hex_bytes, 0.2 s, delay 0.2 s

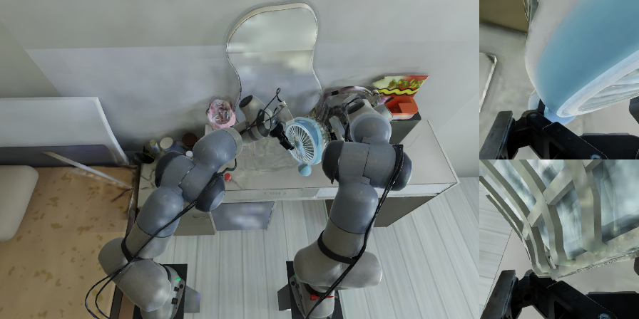R 352 1075 679, -68 73 -8, -23 -11 97, 88. L 229 1059 716, 62 78 -5, 20 -22 -95, 87. Camera 1369, -1 86 51, 100 1 0

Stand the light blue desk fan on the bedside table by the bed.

8E67F58BA7DD7F780F00B72980E73C7E07F582A034
